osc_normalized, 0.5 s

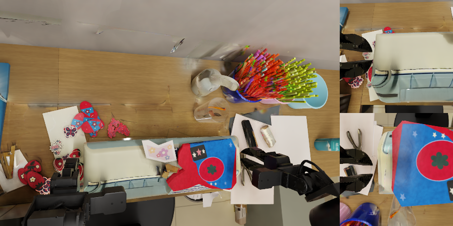R 252 -326 133, 24 8 -97, 97 1 24, 21. L 256 235 133, 31 -7 -95, -95 1 -31, 20. Camera 316 197 842, 12 -33 -94, -4 -94 32

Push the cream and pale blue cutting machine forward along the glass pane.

[0.097, -0.070, 0.063, -0.004, 0.000, -0.001, 0.03, 0.099, 0.072, 0.066, -0.005, -0.003, -0.011, 0.03]
